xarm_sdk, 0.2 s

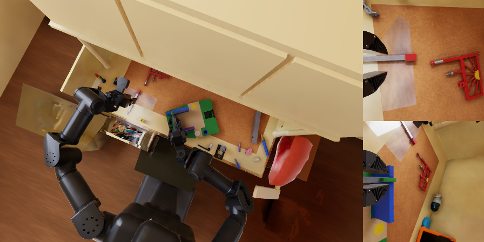R 509 128 140, 71 52 -47, 59 -81 0, 18. L 540 415 77, 35 -8 -93, -12 -99 4, 29. Camera 413 46 1126, 11 4 -99, 38 -93 0
right.set_servo_cartesian([509.2, 128.5, 139.7, -179.7, -62.1, 36.1])
right.set_gripper_position(159)
left.set_servo_cartesian([540.5, 414.5, 77.4, 177.8, -20.8, -6.1])
left.set_gripper_position(264)

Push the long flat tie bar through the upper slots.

right.set_servo_cartesian([509.3, 128.4, 140.0, -179.7, -62.1, 36.1])
right.set_gripper_position(172)
left.set_servo_cartesian([542.5, 417.6, 74.3, 178.5, -18.8, -4.3])
left.set_gripper_position(271)
